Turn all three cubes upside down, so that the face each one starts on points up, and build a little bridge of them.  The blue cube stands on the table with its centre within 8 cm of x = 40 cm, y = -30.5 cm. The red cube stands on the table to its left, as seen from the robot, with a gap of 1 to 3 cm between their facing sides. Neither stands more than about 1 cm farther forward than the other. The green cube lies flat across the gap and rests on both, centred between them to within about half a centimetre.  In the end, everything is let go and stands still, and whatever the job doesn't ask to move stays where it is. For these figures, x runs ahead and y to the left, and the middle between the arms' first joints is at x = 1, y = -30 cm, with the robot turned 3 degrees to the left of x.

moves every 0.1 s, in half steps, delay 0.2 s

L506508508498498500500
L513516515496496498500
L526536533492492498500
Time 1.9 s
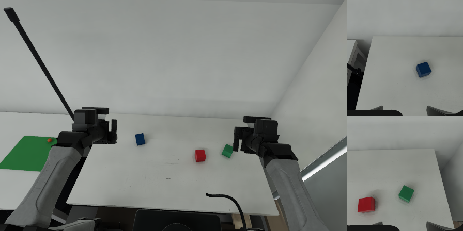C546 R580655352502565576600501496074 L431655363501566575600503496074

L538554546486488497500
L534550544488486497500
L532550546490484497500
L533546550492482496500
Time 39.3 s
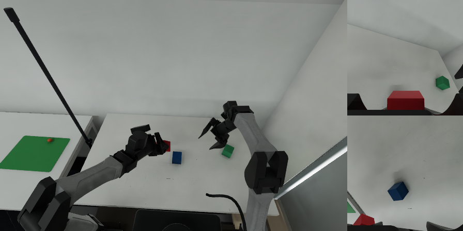C546 R544670367455587519571548449074 L495675365548547574584451477046

R591544523529504448500 L481574487470496548490
R593544523529504448500 L481572485470494548490
R593544525531504448500 L481574485471494550490
R589550525529504450500 L483574485472496548490
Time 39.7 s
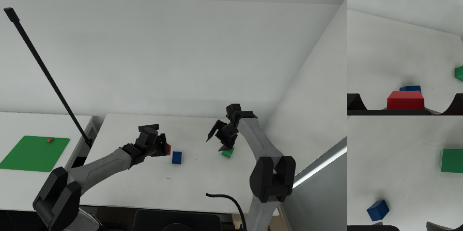C546 R555677367478592531581535453074 L495684364536565567593466484046

R579552526528504454500 L483570485476496543490
R568548528524504461500 L479566483480496537490
R558540529522502467500 L479556487484496533490
R550530527521502473500 L483544491486498529490
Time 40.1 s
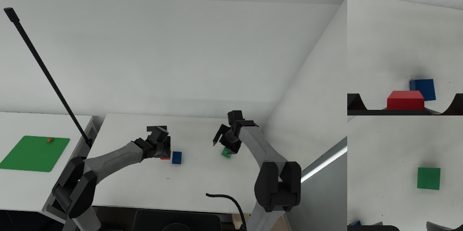C546 R566685367499591541587521455074 L495693363521578559598482488046

R541522524519502477500 L490536495489498525490
R535516520515502481500 L492530494491498521490
R529514516513500483500 L492528492493500518490
R525514511511500485500 L492528494493500516490
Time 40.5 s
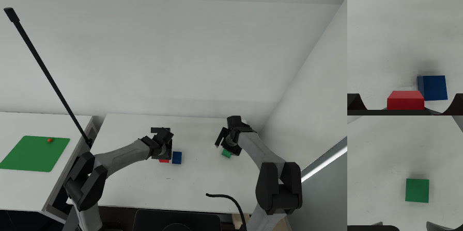C546 R572691369512587548589513455074 L493698362512584553599493490046

R522514507509500487500 L494526496493498516490
R520514505507500488500 L494526496493498516490
R520514507507500488500 L496524496493500514490
R516512505505500490500 L494522494495500512490
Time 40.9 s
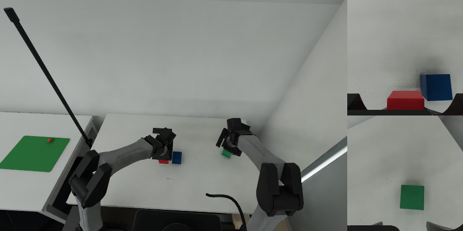C546 R575693370518584552589509455074 L493700362507586551599498490046

R510510501504500494500 L494518496497500510490
R506506502 L494516496498498508490
R504506500 L496514498498500506490
R502506498 L498514498500500506490
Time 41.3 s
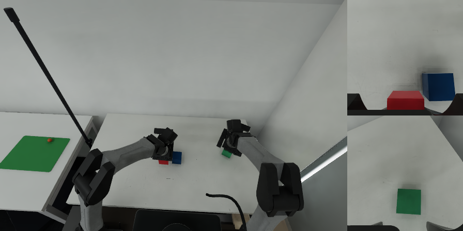C546 R577694371521581554589506455074 L493701362505587549599500490046

R502508496 L498512498
R502506496 L500508500
R502504498 L498504500
hold
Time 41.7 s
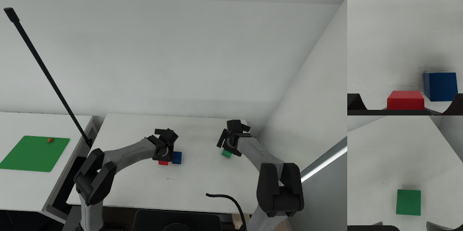C546 R577694371522581554589506455074 L492703361502587549599503490046

hold
hold
hold
R508514504490504501500 L499502512
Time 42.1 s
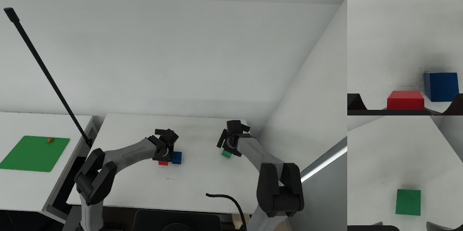C546 R577694371522581555589506456074 L492703361502587549599503490046

R516526507480510501500 L497504524
R523544519478510501500 L498508540
R523558525480510501500 L499510548
R519564513482508501500 L497508548
R513556511486506501500 L500510534
R511544515490504501500 L505512524
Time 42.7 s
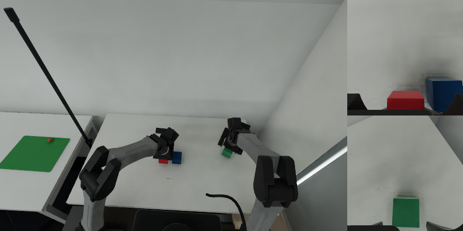C546 R581699375524584549588503453074 L492705365500588548599505490046

R509532522 L509512518
R509528524 L509512516
R507524520 L507510514
R505524520 L505514512
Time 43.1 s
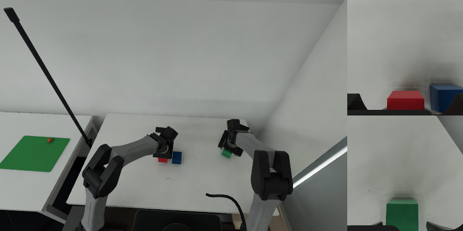C546 R582704375524586544587501451074 L491708368500588548599505490046

R505524522 L503518510
R505524522 L500520506
R505524522 L498522504
R503520520 L496522502
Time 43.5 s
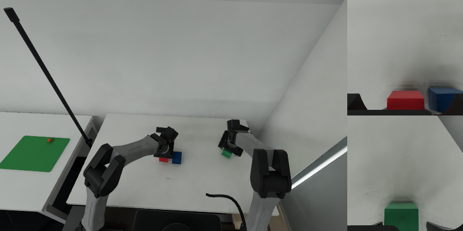C546 R583706376525586544587501451074 L492709369501587549599505490046

R501518518 L496518502
R501514516 L496516502
R501514514 L496512500
R501514512 L496512500
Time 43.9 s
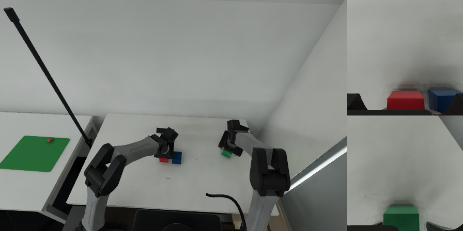C546 R584708377525586544587501450074 L493710369501587550599504490046

R501514512 L494512500
R500512508 L494512500
R498508504 L496510500
L498506500
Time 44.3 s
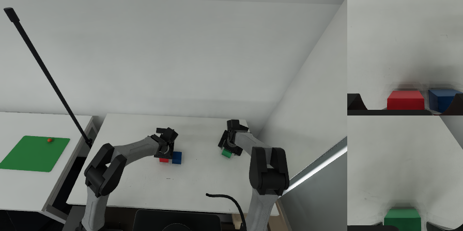C546 R584709379525586544587500450074 L492711370502587549599504490046

hold
hold
hold
hold
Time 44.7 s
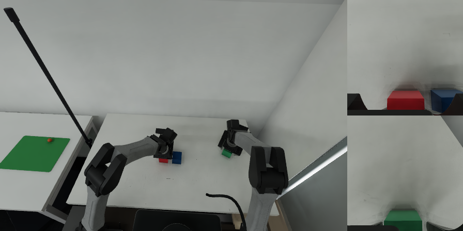C546 R584709379525586544587500450074 L492712370502587549599503490046

hold
R500502498500500500460 L500504500498500500514
R500502498500500500460 L500508500498500500513
R500502498500500500460 L500508500498500500512
R500502498500500500460 L500504500
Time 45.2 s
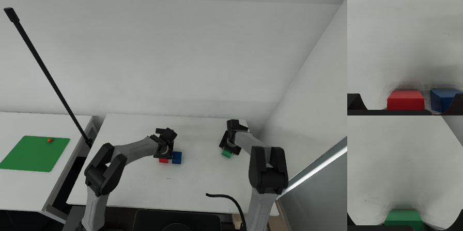C546 R584709379524586544587501450053 L492712370503587548599503489052

R500482498500500500460 L498478498
R500464498500500500460 L498456496
R494432496496500508490 L496420494
R486402497493500516490 L496382494
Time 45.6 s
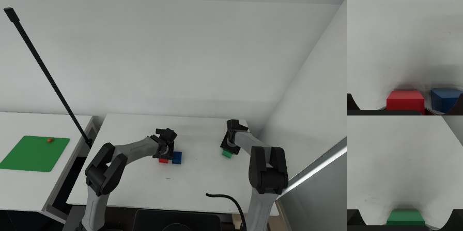C546 R584709379524587544587501450045 L492713369502588548599503489056

R465394490489500527490 L498376496506500496500
R447406475484500535490 L496386494508500494500
R448444461480500531490 L493422488504498496500
R435466447474500535490 L491448482507500488500
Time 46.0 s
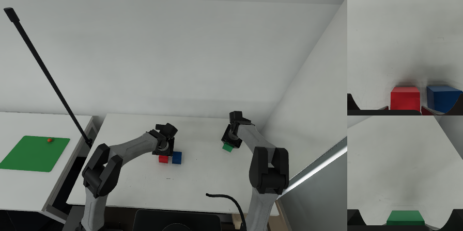C546 R582696383518588544587507452045 L492702369503588548599503489056

R421474448470500538490 L493454480513500475500
R432482458476500531490 L495456482513500475500
R426478464476502533490 L504440492522500465519
R416476458474500537490 L516432501530500456519
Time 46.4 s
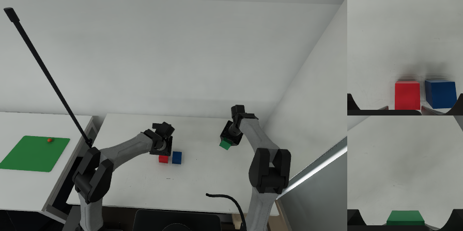C546 R575688380504593538586517451045 L490698366507587549599499489056

R430480468478502531490 L514442497524500463508
R424474466478502535490 L516436499526498459500
R418472464476502537490 L520432503530498452500
R432476470480502531490 L514444497524498461500
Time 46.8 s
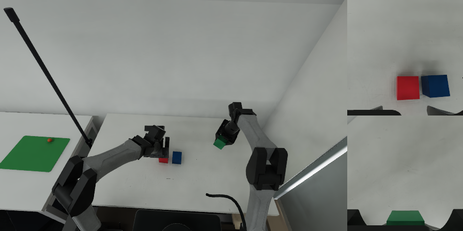C546 R565684378489595530583526451045 L489693363519581556598486488075

R424472470478500533490 L514436497526498457500
R416468466476500537490 L520428499530498452500
R432472472480502531490 L514438497524498461500
R426468468478502533490 L514432497526500457500
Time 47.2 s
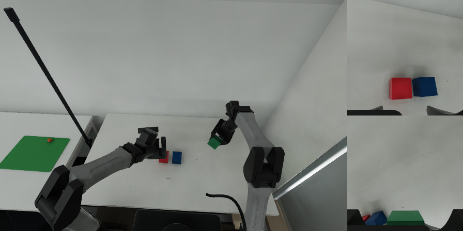C546 R556681376474594523579534449045 L489688361531571563595471486075

R418464468474502537490 L516426497530500452500
R433468476480502531490 L512440493524500459500
R425466474478502533490 L512434491526500457500
R420462468476502537490 L514426493530500452500
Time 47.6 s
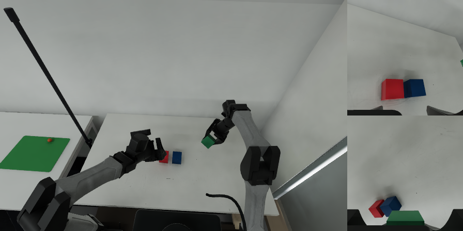C546 R546676374460590516573542447045 L489683359542558570588457482075

R435468475480502531490 L510434493524500459500
R427464476478500533490 L510428491526500457500
R421460476476500537490 L512420491528500452500
R435464479480502531490 L507434490524500459500
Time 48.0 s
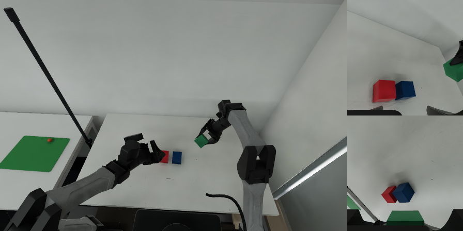C546 R536672371446584510567549444045 L489679357551543575580444478075

R429462474478502533490 L507430490526500457500
R423456474476502537490 L507422488528502452500
R437466479480502531490 L503430488524502459500
R429466480478500533490 L503422488526502455500
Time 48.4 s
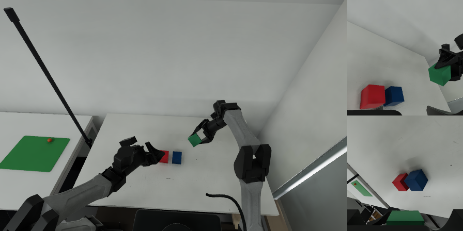C546 R527668370434575504559554440045 L489674355557527578570434472075

R423466480476500537490 L505416486529500450500
R439474485478502531490 L505426486526500459500
R435474483478500531490 L510428493524502461500
R437472485478500531490 L512430503524502461500
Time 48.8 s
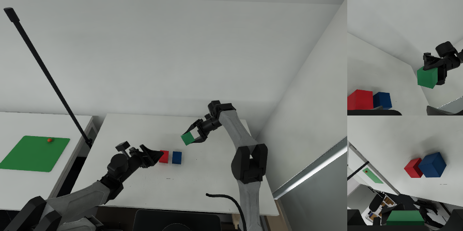C546 R517662367423564498551559437045 L489668353560509580558426465075

R437472487480500531490 L512440505520502463500
R443474487480502529490 L512450501516502471500
R451476489483502525490 L510448501515500477500
R461472490485502523490 L508452500513500481500
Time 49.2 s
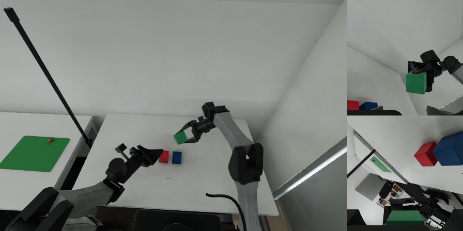C546 R509659366415552493543560432045 L490663354560494580547422459075

R468462494491502521490 L510462499507500486500
R474460491495500518490 L508470502505500488500
R477462489495500516490 L508474502503500488500
R479462487495500514490 L508474504503500490500
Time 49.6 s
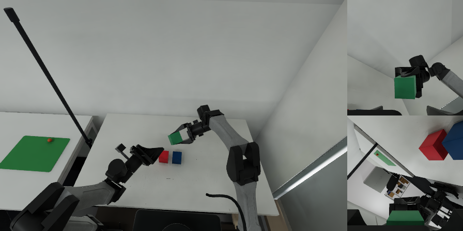C546 R503660366411544490537559428045 L491660354560487579542422455075

R479462485495500514490 L510474503503500490500
R479458483497500514490 L510472505504500492500
R485458483499500512490 L510472503502500492500
R491456484503498510490 L508470504504500492500
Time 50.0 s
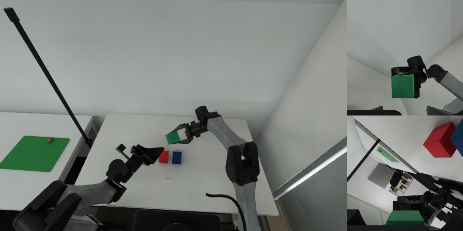C546 R500660366408538489533558425045 L491660354560486579541421455075

R495458486502498508490 L508472504504500492500
R497460486502500506490 L508472504502500492500
R497462488 L506472504502500492500
R497462486 L506476502502500494500
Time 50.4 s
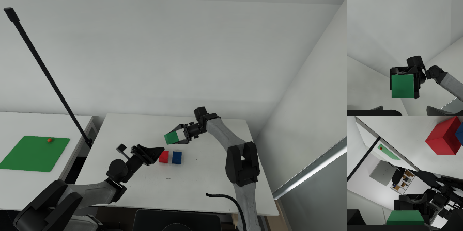C546 R499659366407536489532558425045 L492660355560486579541421455075

R497466486 L502486500
R497480490 L500494498
R498496494 L500496500
R500510500
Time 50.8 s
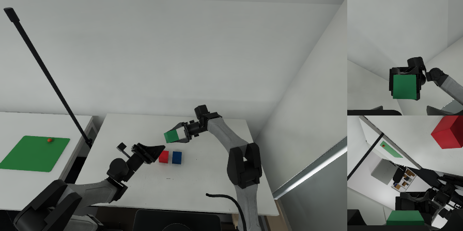C546 R499654364407534490530560426045 L492657355559483579539420454075

R502512502
R500508502
R500508502
R500508502
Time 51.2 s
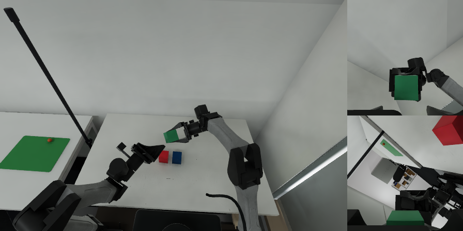C546 R499653364406534489530560426045 L492656355559483579539420454075

R500506502
R502506502
R500506502
R500506502
R500506502 L506500500502502500500
R500506502 L510502501504504500500
R500506502 L520502507504506498500
R500506502 L527504513506508498500
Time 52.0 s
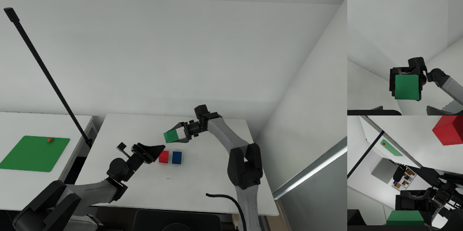C546 R499653364406534489530560426045 L493656355559483579539420454075

R500506502 L533496524506506498500
R500506502 L538486532506506498500
R500506502 L538478536508504498500
R500506502 L534484532506504498500
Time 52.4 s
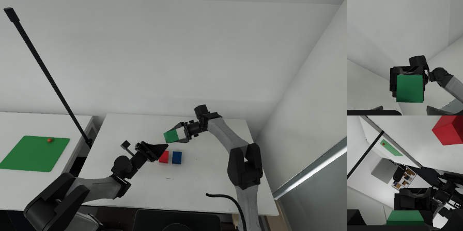C546 R499653364407534489530560426045 L497657358561483578538420453075

R500504502 L525498527
L515510517
L513510513
L515512513
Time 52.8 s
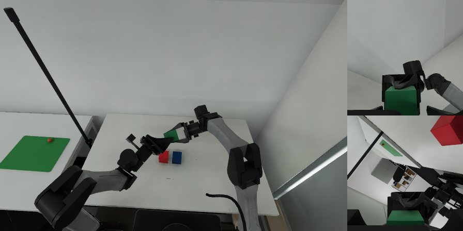C546 R499654364407534489530559425045 L502653364561479576536421450075

L517512515
L517514517
L513520513494500504500
L511520515494500504500
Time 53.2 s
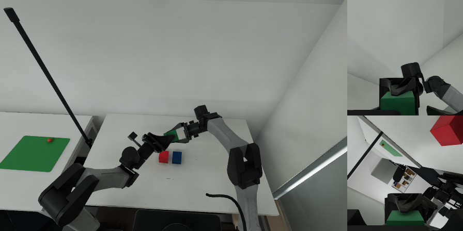C546 R499654364407534489530559425045 L503651366561478576535421449075

L513522515494500504500
L511522513496500504500
L507524510496500504500
L504524506496500504500
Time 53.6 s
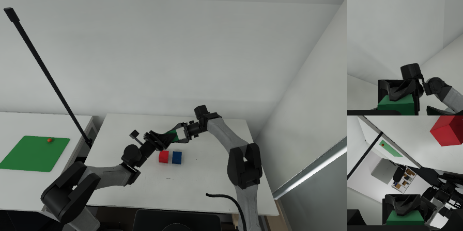C546 R499654364407534489530559425045 L505650367561478576535421449075

L502522504496500504500
L502522504496500504500
L502522504496500504500
L502520504
L502512502
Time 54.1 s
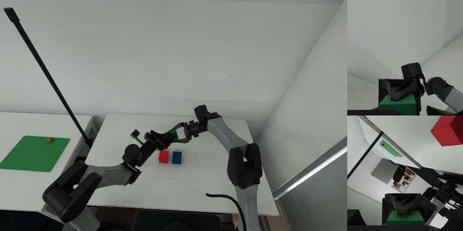C546 R499654364407534489530559425045 L506651368562479576535421449075

L500506500
hold
hold
L500500500500500502460
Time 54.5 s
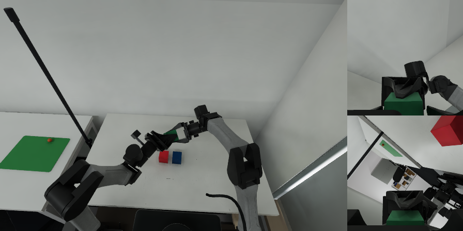C546 R499654364407534489530559425045 L506653368562480576536421451075

L500500500500500502460
L500500500500500500460
L500498500502500500460
L500496500502500500460
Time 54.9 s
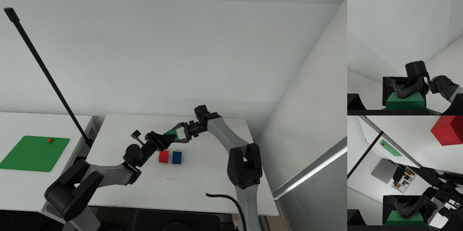C546 R499654364407534489530559425045 L506654368562481576536421451047

L500496500502500500460
hold
hold
R500502500502500500530
R500502500502500500530
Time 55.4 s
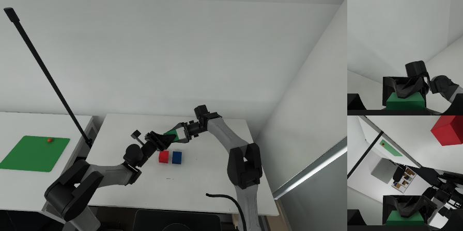C546 R499654364407534489530559425045 L506654368562481576536421451047

R500502500500500500529
R500500500500500500509
hold
hold
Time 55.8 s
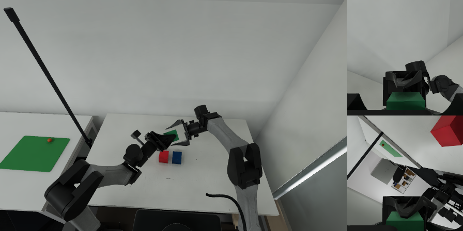C546 R499654364407535489531559425075 L506654368562481576537421451046

hold
R512496503 L494496496
R524494509 L486496493
R545492514 L475498485498500502490
R567494518 L465500480496500504490
R577498518494504500500 L465510478489498517490
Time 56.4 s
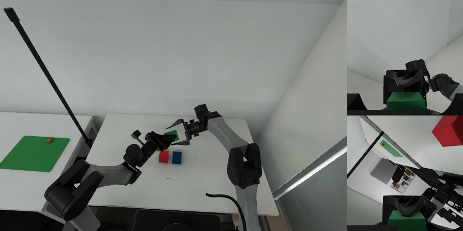C546 R499653365407535489531561427074 L506654368562481576537421450046

R577498512492506500500 L471526484482496529490
R568496504490508503500 L483548487472496542490
R562492507492510504500 L490568493467496550490
R561492509494512504500 L496576496463496556490
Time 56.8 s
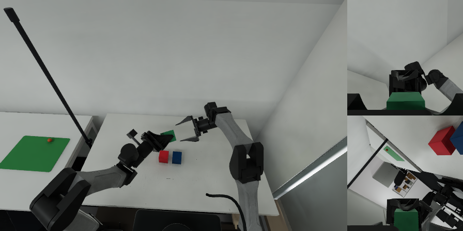C546 R511653370407536494529561426074 L502651365563485576541423451046

R563490511494512506500 L496578494463494558490
R563488509496514506500 L493580488463494558490
R562482507496514506500 L489580485463494558490
R562482507498514506500 L483578485463492558490
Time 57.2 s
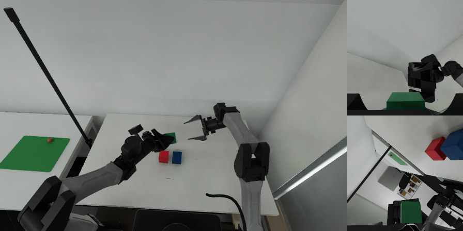C546 R521654373407537500523560423074 L503657365563510577558429461046

R560472507502514506500 L481576485463492560490
R560470505502514506500 L481578485463492560490
R560468505502514506500 L479588485463492562490
R560466503502514506500 L473594481461492564490
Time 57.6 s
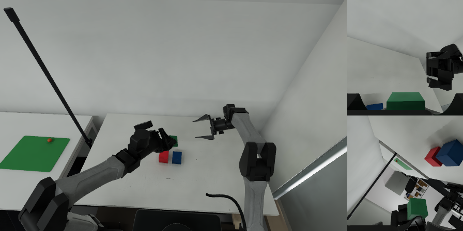C546 R531655377407537508516558420074 L505662364557534575574440471046

R560466503502514506500 L471590478461492564490
R560464505502514506500 L469582478463492562490
R560464505502514506500 L469576476465492562490
R556462507504514506500 L467578476467492560490
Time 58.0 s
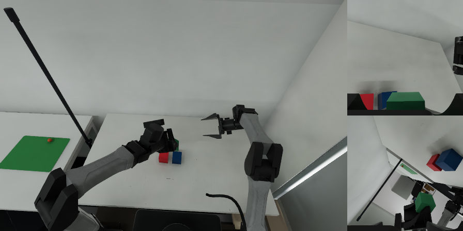C546 R541655381408537516509558419074 L506672364544558569588458480046

R550464507504512506500 L467576476471492556490
R540466504504510506500 L465568476474492547490
R532468502504508506500 L465556478478494541490
R526474501502506506500 L467544484482494535490
